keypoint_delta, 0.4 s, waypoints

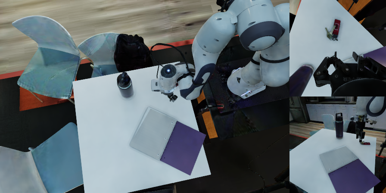R 136 1156 326, 8 100 -5, 71 -10 -70, 67. Camera 1244, 0 96 27, 100 0 0

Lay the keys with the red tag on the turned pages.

R566509575496496511473508505
